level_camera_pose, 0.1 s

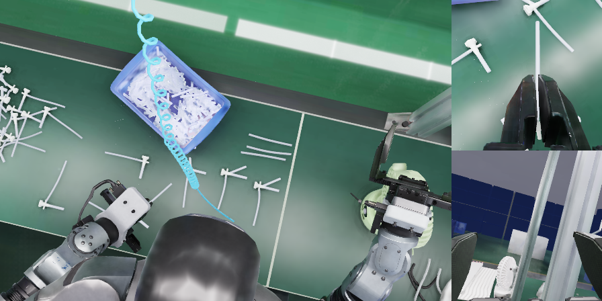R 264 613 116, 17 -46 87, 92 -25 -31, 82. L -149 905 49, 50 74 45, 66 2 -75, 3. Camera 954, 0 99 17, 100 0 0
R566653279517454587592475469082 L463726262550574545566502425003

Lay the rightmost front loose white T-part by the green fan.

L471725264553574540560500420000
